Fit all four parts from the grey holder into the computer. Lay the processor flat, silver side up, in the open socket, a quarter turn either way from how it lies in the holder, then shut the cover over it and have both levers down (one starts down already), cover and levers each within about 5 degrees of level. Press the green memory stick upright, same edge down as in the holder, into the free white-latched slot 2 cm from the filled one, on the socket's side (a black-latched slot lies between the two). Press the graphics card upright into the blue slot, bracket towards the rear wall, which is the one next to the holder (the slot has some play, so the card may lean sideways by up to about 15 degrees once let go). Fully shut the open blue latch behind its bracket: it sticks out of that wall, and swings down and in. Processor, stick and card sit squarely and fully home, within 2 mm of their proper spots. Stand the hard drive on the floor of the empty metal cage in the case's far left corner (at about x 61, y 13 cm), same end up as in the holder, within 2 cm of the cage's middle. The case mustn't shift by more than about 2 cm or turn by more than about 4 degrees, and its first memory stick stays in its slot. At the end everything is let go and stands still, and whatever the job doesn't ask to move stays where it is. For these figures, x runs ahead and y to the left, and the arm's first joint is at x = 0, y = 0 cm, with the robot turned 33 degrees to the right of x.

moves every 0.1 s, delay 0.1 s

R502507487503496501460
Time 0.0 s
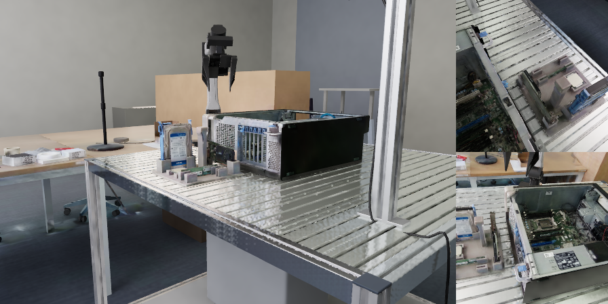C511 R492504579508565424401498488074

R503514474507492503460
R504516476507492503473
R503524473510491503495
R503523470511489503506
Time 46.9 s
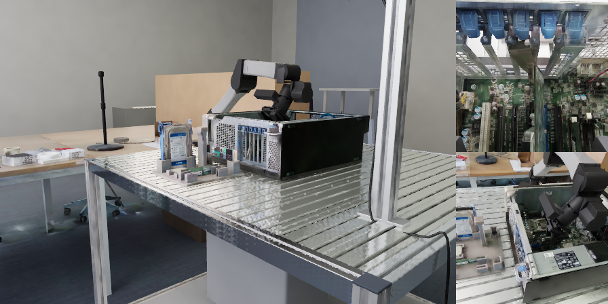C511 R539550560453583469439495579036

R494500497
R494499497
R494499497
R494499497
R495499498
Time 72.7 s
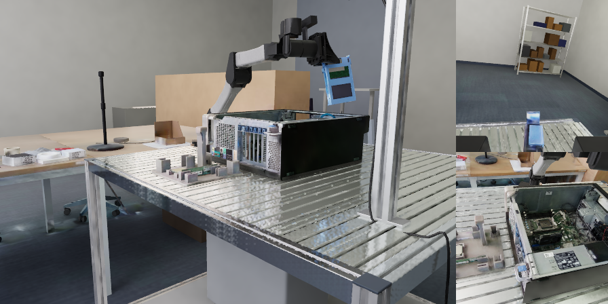C511 R596480571593500538537482409019

R509531500502495502490
R509532499502495502490
R509534500504495504490
R508533499504496503490
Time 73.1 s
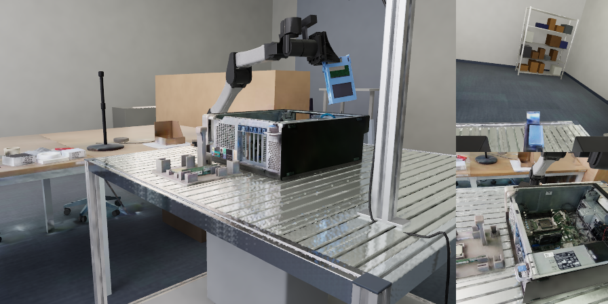C511 R596480572592500539538481410019

R506525498503497502490
R502512499
hold
R498496501
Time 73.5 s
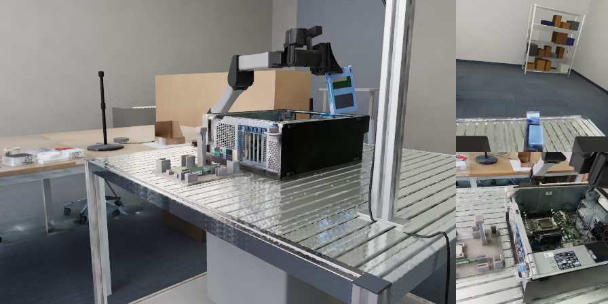C511 R598489571591501542542484410019

R498496501
R498496501
R498496501
R498497501
R499497501
R499496501
R499495501
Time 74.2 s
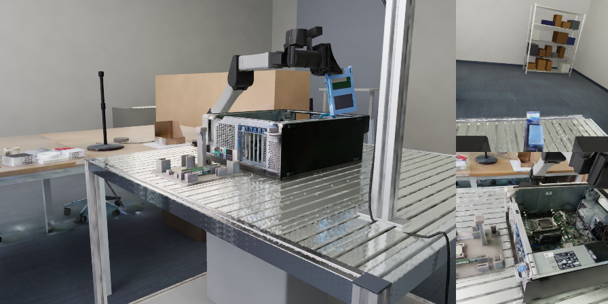C511 R598489571591501542542485410019

R499495501
R499499500
R500504500500500500490
R501508499
R501508499501500501490
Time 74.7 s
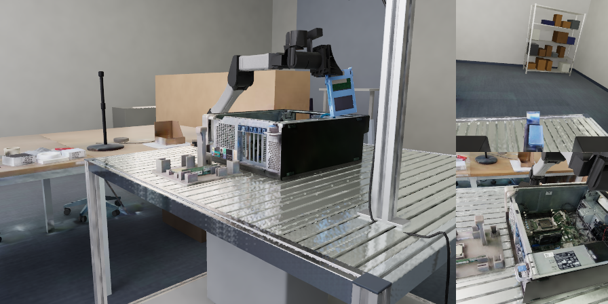C511 R598491571591501542542486410019

R502508499
R502510499
R503512499501500501490
R503512498
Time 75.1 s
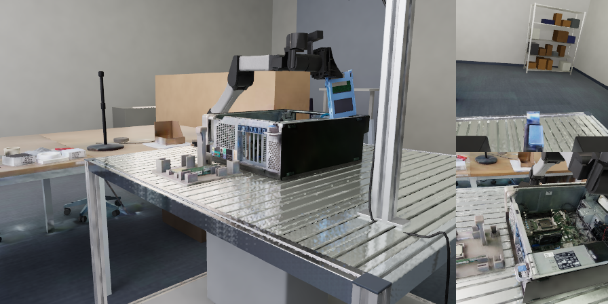C511 R598493571591501542542488410019

R500507496
R498508494
R496508493
R497508494
R496508493
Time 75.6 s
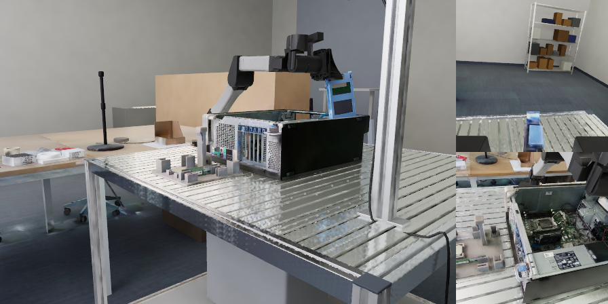C511 R598494571590501543543488410019

R494508490
R494508490
R495508490
R498508492
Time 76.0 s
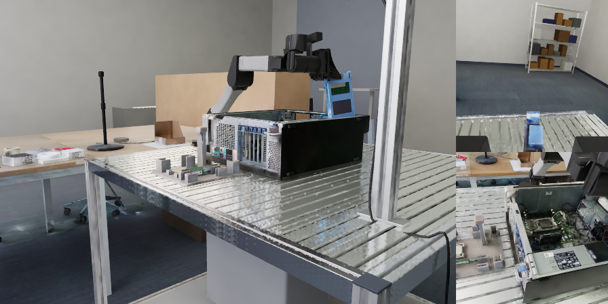C511 R597494571590501543543488410019

R499508494
R500508494
R500508494
R500508494
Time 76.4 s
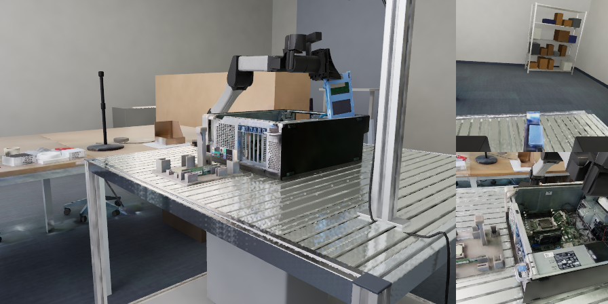C511 R597494570590501543543488411019

R500507494
R500505495
R500502496
R499497497
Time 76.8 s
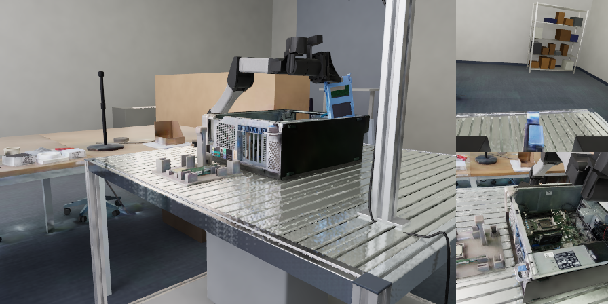C511 R597496570590501544544489411019

R499496497
R499496497
R499498498
R499499498
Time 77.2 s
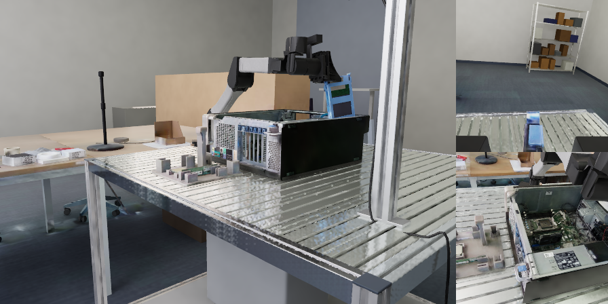C511 R597496570590501544544488411019

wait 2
R500503499500501501490
R500505498
R501507497
R502508496
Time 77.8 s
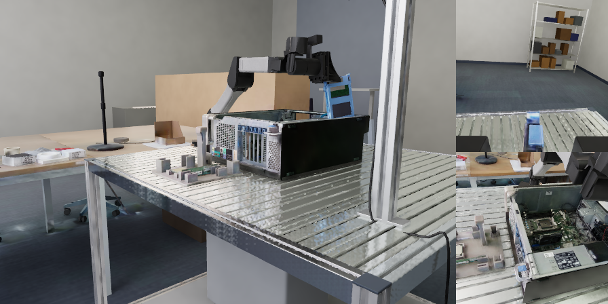C511 R597496570590502544544489411018

R502508496
R502508496
R502508496
R502508496
R502508497
